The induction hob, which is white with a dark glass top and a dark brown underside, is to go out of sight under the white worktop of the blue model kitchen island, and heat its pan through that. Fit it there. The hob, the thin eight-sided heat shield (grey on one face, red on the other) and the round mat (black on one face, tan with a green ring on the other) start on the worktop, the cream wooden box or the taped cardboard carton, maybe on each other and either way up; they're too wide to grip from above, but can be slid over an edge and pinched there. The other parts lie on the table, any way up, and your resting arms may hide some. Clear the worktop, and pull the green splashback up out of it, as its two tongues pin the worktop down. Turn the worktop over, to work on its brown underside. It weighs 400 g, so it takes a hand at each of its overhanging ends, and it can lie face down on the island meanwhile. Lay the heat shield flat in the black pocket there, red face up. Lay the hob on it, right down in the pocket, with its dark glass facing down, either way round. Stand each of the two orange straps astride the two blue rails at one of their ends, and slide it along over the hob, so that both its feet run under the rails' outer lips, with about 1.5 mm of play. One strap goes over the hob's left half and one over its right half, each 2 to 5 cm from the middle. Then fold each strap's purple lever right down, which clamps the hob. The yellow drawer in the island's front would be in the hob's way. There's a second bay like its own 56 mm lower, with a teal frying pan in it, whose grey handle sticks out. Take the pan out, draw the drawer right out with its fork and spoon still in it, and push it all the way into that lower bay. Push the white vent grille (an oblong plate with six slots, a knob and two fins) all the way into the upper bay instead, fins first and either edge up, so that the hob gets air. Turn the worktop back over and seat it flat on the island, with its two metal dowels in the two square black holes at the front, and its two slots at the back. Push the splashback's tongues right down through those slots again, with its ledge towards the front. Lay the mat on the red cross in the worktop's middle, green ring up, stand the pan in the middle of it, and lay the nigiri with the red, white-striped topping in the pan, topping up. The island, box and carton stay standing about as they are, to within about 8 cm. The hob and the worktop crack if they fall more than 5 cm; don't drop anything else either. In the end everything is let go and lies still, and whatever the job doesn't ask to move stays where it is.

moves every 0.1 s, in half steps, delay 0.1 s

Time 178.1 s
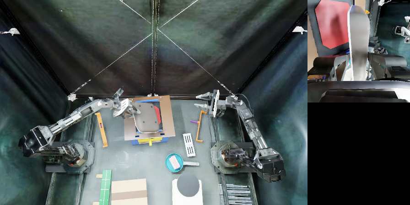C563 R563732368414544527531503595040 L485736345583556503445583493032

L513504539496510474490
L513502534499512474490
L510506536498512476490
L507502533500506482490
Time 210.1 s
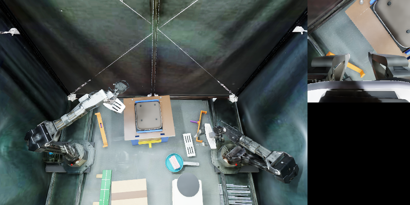C563 R571789326450586494490501599040 L451738353510598519418497557035

R488508489 L486484533495514497500
R488504492 L491488529495510497500
R489504493 L498490523495510497500
R493502498 L508496512496508498500
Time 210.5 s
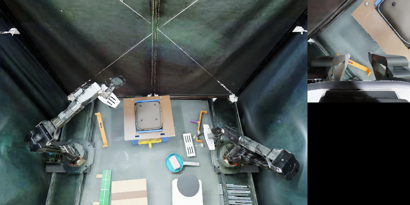C563 R569790325451587494490501599040 L445734359512598516422499562035

R492500499 L510498512496506498500
R493500501 L512498511497506497500
R492498499 L509498513497506497500
R492498499 L510498512497506497500
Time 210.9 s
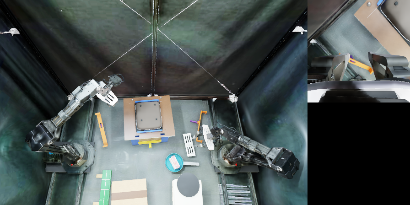C563 R568790324451587493490502599040 L443733361512598515423500564035

R492498499 L512498511497506497500
R493498501 L512500511497506497500
R493498501 L512502511496506498500
R493498501 L515502508496506498500
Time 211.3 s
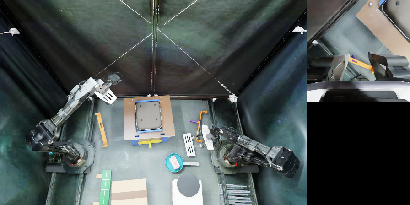C563 R567789324451587493489502599040 L442732362512598514424500566035

R496498501 L518502506497506497500
L521504503499504496500
L521504503
L520506502
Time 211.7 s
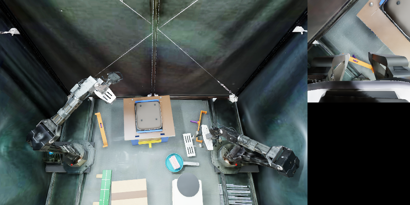C563 R567789324451587493489501599040 L441731363512598513425500566035

L520506502
L520506502
L520506502
L520506502
L520506502
L520506502
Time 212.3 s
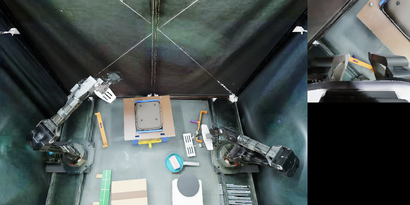C563 R567789324452587494489501599040 L441732363512598513425500566035

L517504501
L511500501
L507500499
L507500499
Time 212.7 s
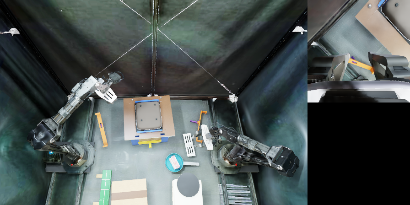C563 R567789324452587493489501599040 L443732363513598513425502567035

L507500499
L507500499
L507500499
L506498498
L506498498
L506498498
L506498498
L506498498
L506500498
L504500499
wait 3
R492514499
R485526497
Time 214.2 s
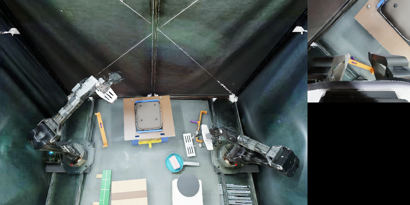C563 R567789324452587494489501599040 L443732363514598513426502567035

R489524496
R492526494499498498500
R495526494
R496528493
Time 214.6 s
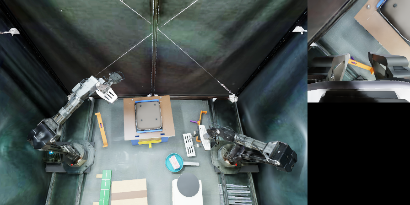C563 R563792325451587494489501599040 L444732363514598513426502567035

R498524491
R501520492
R501520492
R502520493
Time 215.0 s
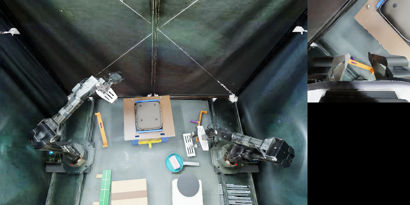C563 R562795325451587494489501599040 L444732363514598513426502567035

R500518494
R502518493
R503514492
R508510493
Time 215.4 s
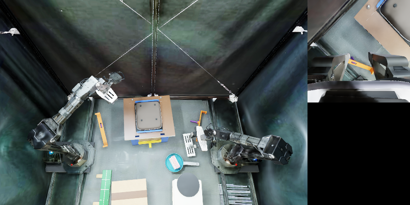C563 R561797324451587494489501599040 L444732363514598513426502567035

R509508492
R510508494
R509508495
R509508495
R509508492
R509508492
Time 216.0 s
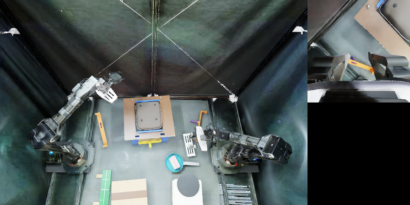C563 R560797324451587494489501599040 L444732363514598513426502567035

R509508492499498498476
R509506495499498498476
R509506495499498498469
R510508494499498498481
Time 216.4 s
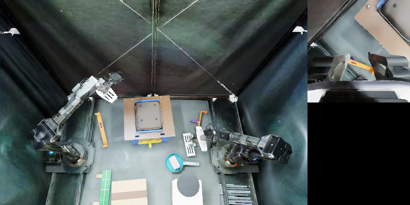C563 R560797324451587493489501599017 L444732363514598513426502567035

R509508495499500498486
R510508497499500498486
R510506497500500497486
R510508497
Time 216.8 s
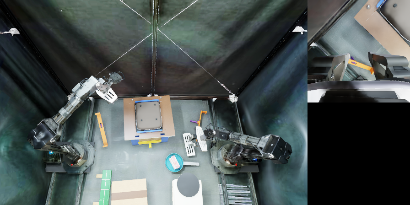C563 R560797324451587493488502599015 L444732363514598513426502567035

R510508497
R510506497
R510506497
R510506497
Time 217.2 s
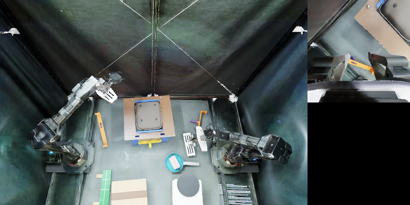C563 R560797324451587493488502599015 L444732363514598513426502567035

R509508495
R509508495
R509508495
R510508497
R509508495
R509508495
R510508497
R509508495
R509508495
R509508495
R509508495
R509508495
R509506495
R509470498
R510436497
R496422495508490493490
